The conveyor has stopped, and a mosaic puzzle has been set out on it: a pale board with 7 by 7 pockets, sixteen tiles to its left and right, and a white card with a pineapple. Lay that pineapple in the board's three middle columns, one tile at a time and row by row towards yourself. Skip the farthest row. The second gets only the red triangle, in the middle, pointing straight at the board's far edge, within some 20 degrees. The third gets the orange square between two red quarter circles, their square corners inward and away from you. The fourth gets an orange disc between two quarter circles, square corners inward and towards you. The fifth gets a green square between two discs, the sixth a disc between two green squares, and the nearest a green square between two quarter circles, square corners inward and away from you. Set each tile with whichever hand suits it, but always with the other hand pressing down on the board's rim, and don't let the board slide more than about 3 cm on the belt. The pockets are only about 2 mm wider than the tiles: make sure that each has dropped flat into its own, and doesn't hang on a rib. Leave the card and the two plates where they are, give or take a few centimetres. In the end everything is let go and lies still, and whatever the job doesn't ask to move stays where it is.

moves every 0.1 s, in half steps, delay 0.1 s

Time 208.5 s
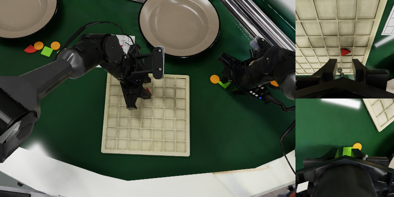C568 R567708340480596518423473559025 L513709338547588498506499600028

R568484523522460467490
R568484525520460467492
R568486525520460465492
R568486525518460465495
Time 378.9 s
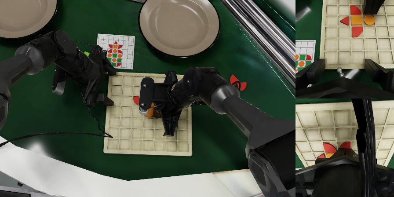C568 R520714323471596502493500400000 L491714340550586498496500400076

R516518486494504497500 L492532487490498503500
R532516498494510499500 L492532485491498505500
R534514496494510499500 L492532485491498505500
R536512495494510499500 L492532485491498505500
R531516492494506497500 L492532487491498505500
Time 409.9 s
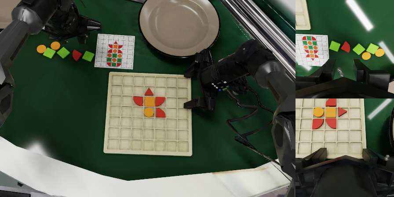C568 R539714340448585503504499600076 L465699365505599512400505498032

R504532481489500495500 L500502502497448492500
R504532481489500495500 L500506502497450492500
R504532481489500495500 L500506500497450492500
R504532481489500495500 L500508500497450492505
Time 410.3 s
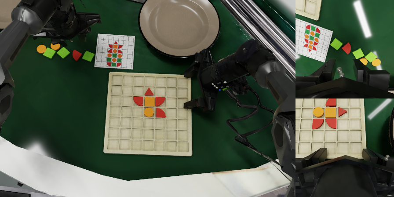C568 R539714340448585503504499600076 L465699365505599512405509469032

R504532481489500495500 L500512500497450492505
R504532481489500495500 L500514500497450492500
R504532481489500495500 L500514500495448493500
R504532481489500495500 L500514500495448493500
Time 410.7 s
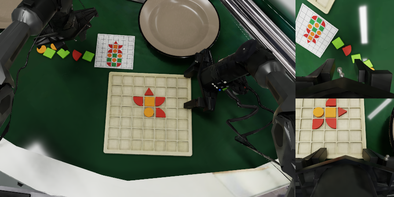C568 R539714340448585503504499600076 L465700365505599512418511443036

R504532481489500495500 L500516498495448493500
R504532481489500495500 L500520498493448493500
R504532481489500495500 L498522498493448495500
R504532481489500495500 L498520500496466497500
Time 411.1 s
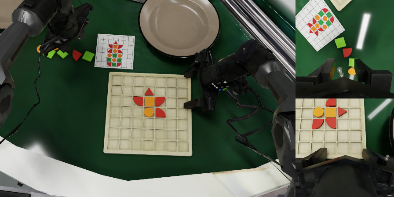C568 R539714340448585503504499600076 L466700365505599512439512422036

R504532481489500495500 L498518500496482499500
R504532481489500495500 L498516500
R504532481489500495500 L498516500
R504532481489500495500 L498516500
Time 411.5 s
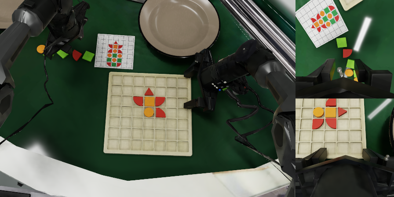C568 R539714340448585503504499600076 L466701365505599512448512415036

R504532481489500495500 L498516500
R504532481489500495500 L500516500
R504532481489500495500 L500516500
R504532481489500495500 L500514500
R504532481489500495500 L498514500
R504532481489500495500 L498514500
R504532481489500495500 L498514500
R504532481489500495500 L500514500
R504532481489500495500 L498540500492502503500
R504532481489500495500 L498564500487500506500
R504532481489500495500 L498574500485500506500
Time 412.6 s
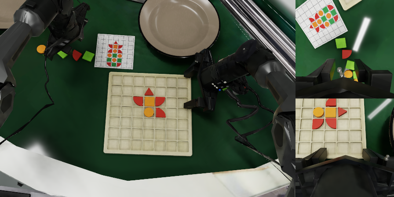C568 R539714340448585503504499600076 L466703364504599509448510415036

R504532481489500495500 L498568500485500506500
R504532481489500495500 L498552502488500504500
R504532481489500495500 L498530502494500503500
R504532481489500495500 L500522502496502503500
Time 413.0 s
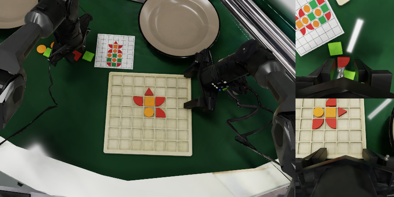C568 R539714340448585503504499600076 L465714364501600502448502414036

R504532481489500495500 L500522502496502503500
R504532481489500495500 L498520502
R504532481489500495500 L498516500
R504532481489500495500 L498512500496500503500
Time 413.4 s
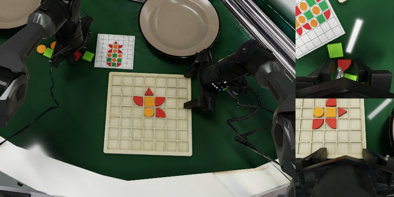C568 R539714340448585503504499600076 L466717364501600501448501414036

R504532481489500495500 L496516497494500503500
R504532481489500495500 L495518495494500503475
R504532481489500495500 L495518491494500503475
R504532481489500495500 L492520487492500503488
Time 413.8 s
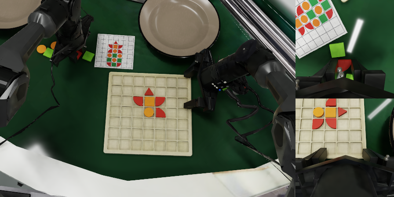C568 R539714340448585503504499600076 L466717365501600502448502414023

R504532481489500495500 L492522487492500503489
R504532481489500495500 L492526485490502503489
R504532481489500495500 L492532483488502504489
R504532481489500495500 L494532483488502504490
R504532481489500495500 L494530483488502504490
R504532481489500495500 L494530483489502506490
R504532481489500495500 L494530483489502506490
R504532481489500495500 L494530483488502504490
R504532481489500495500 L492530483488500504490
R504532481489500495500 L492530483489500506490
R504532481489500495500 L492530483488502504490
R504532481489500495500 L492530483488502504490
R504532481489500495500 L492530483489502506490
R504532481489500495500 L494530483488502504490
R504532481489500495500 L494530483488502504490
R504532481489500495500 L492530483489502506490
R504532481489500495500 L494530483489502506490
R504532481489500495500 L497516492494500503490
R504532481489500495500 L498500500500500500490
R504532481489500495500 L498488500502500500490
R504532481489500495500 L498474498504500499490
R504532481489500495500 L497466496506500499490
R504532481489500495500 L497458496508500497490
R504532481489500495500 L468466500506498499490
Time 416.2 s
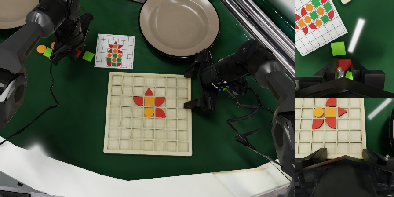C568 R539714340448585503504499600076 L466714365502600504449505414023

R504532481489500495500 L438474504
R504532481489500495500 L424482506500496502490
R504532481489500495500 L416488507
R504532481489500495500 L414490505500498502490
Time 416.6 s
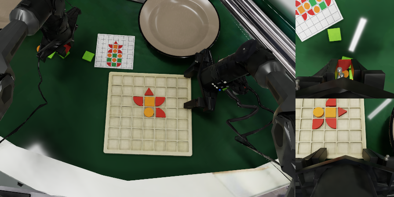C568 R539714340448585503504499600076 L458710366503600506451507413023

R504532481489500495500 L420492505500498502490
R504532481489500495500 L418494505501498504490
R504532481489500495500 L414498507501498504490
R504532481489500495500 L420500507
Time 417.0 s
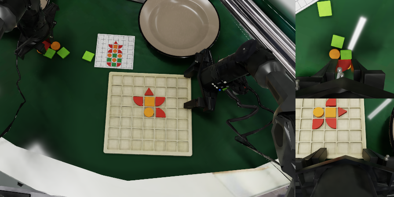C568 R539714340448585503504499600076 L445709367502600506454507411023

R504532481489500495500 L424502506499500504490
R504532481489500495500 L432504505499500504490
R504532481489500495500 L442504504
R504532481489500495500 L450506505499500504490
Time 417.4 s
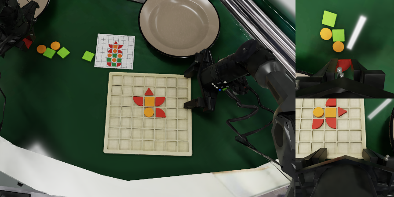C568 R539714340448585503504499600076 L433709368502600506457507410023

R504532481489500495500 L458506504
R504532481489500495500 L468506504
R504532481489500495500 L478512503496502503490
R504532481489500495500 L486518502494502503490
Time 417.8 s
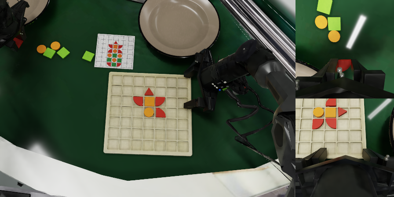C568 R539714340448585503504499600076 L427709369502600506458507410023

R504532481489500495500 L492522499494504503490
R504532481489500495500 L494522499494504503490
R504532481489500495500 L492522501494504503490
R504532481489500495500 L494518501494502503490
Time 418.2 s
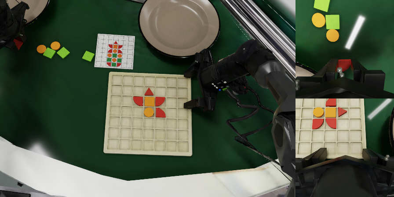C568 R539714340448585503504499600076 L427712369502600504458505410023

R504532481489500495500 L494510501
R504532481489500495500 L492506499
R504532481489500495500 L492504501
R504532481489500495500 L494504501
R504532481489500495500 L494504501
R504532481489500495500 L492504501
R504532481489500495500 L492504501
R504532481489500495500 L492504501
R504532481489500495500 L494504501
R504532481489500495500 L492504501
R504532481489500495500 L494504501
R504532481489500495500 L494504501
R504532481489500495500 L494504501
R504532481489500495500 L494512501498500500490
R504532481489500495500 L492522501496498501490
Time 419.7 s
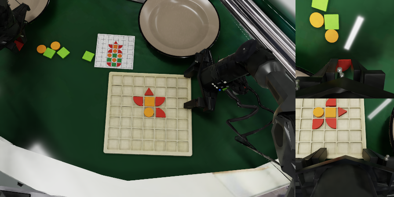C568 R539714340448585503504499600076 L427713369502600503457504410023

R504532481489500495500 L494526501
R504532481489500495500 L494524503496498501490
R504532481489500495500 L494518503496498501490
R504532481489500495500 L496516501
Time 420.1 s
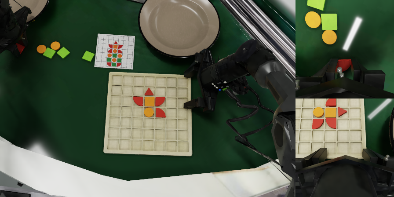C568 R539714340448585503504499600076 L427716369502600501457502410023

R504532481489500495500 L496516499
R504532481489500495500 L496516499496500501490
R504532481489500495500 L496516499496500501514
R504532481489500495500 L494514499496500501509
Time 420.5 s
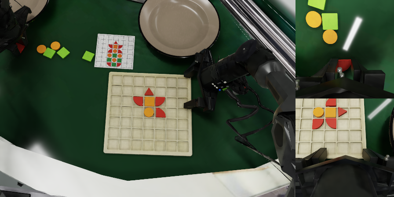C568 R539714340448585503504499600076 L427716369502600501457501410025

R504532481489500495500 L494504501500500500500
R504532481489500495500 L494492503504498501500
R504532481489500495500 L494470503508498501500
R504532481489500495500 L494448503512498500500
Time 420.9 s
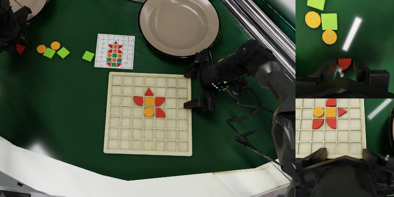C568 R539714340448585503504499600076 L427716369502600501457501410032

R504532481489500495500 L496414501520498501500
R504532481489500495500 L496392497524500501500
R504532481489500495500 L497422494518500502500
R504532481489500495500 L497460496508500501500
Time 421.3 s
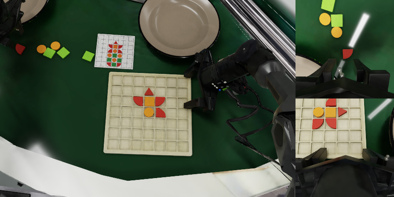C568 R539714340448585503504499600076 L426702370502599512458512410032

R504532481489500495500 L497492494
R504532481489500495500 L497502494
R504532481489500495500 L497502496
R504532481489500495500 L497502496
R504532481489500495500 L497502494
R504532481489500495500 L497502494
R504532481489500495500 L497502496
R504532481489500495500 L497502496
R504532481489500495500 L497502494
R504532481489500495500 L497502494
R504532481489500495500 L499502496
R504532481489500495500 L499500496499516504500
R504532481489500495500 L500498498499532506500
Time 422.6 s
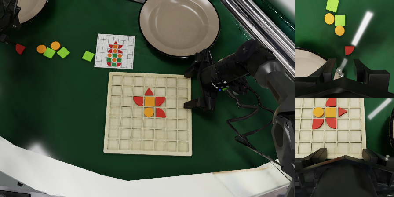C568 R539714340448585503504499600076 L426699370502599515457514411032

R504532481489500495500 L498498498499544510500
R504532481489500495500 L498496498499548510500
R504532481489500495500 L498496500499550510500
R504532481489500495500 L500494502499550510500
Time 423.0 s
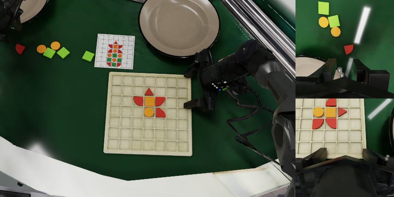C568 R539714340448585503504499600076 L426699370502599515439513422032

R504532481489500495500 L500494502501550510500
R504532481489500495500 L501496504501550510500
R504532481489500495500 L501498504500550512500
R504532481489500495500 L503496504500550512500
